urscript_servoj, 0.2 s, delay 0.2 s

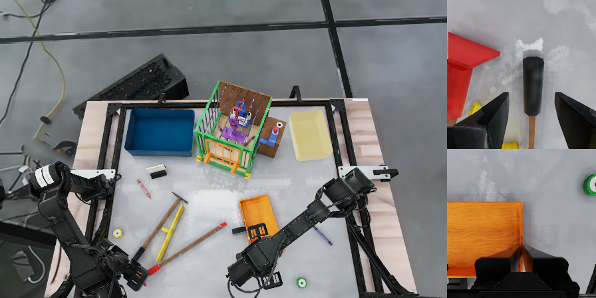R joints 35 129 103 -72 -2 21, -230 -131 28, 4 -17 -98, -97 -22 0, 3. L joints -65 100 67 -62 -9 59, -242 312 53, 16 -11 -98, 56 83 -1, 37. Camera -277 -1 1026, 40 1 -92, -1 -100 -1
servoj([0.6120, 2.2570, 1.8056, -1.2505, -0.0266, 0.3700]) # right
rq_move(246) # right
servoj([-1.1288, 1.7538, 1.1617, -1.0743, -0.1614, 1.0232]) # left
rq_move(136) # left

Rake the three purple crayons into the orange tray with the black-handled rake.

servoj([0.5657, 2.2933, 2.0851, -1.4979, 0.0453, -0.0013]) # right
rq_move(255) # right
rq_move(132) # left
